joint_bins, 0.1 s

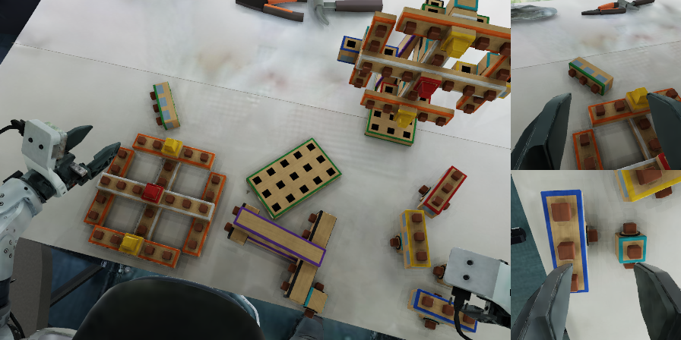R joints 10 -98 -5 3 23 3 72, 208 -330 101, 7 15 -99, 98 -19 4, 47. L joints 6 52 36 -22 -49 42 -28, 300 276 144, 90 -30 -31, -31 -95 1, 56. Camera 90 -33 687, 37 9 -92, 24 -97 0

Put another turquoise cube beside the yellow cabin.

90 146 150 142 108 127 141 139 128 128 128 128 128 128 128 172
